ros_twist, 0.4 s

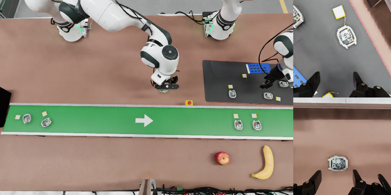R 432 113 76, 0 0 -100, 2 -100 0, 64. L 421 718 77, 2 0 -100, 83 -56 2, 67. Camera 859 22 1055, -33 -1 -94, 0 100 -2

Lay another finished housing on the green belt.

right_twist: {linear: {x: -0.001, y: -0.001, z: 0.000}, angular: {x: 0.00, y: 0.00, z: 0.00}}
right_gripper: {position: 0.065}
left_twist: {linear: {x: 0.060, y: 0.050, z: 0.000}, angular: {x: 0.00, y: -0.01, z: 0.59}}
left_gripper: {position: 0.067}
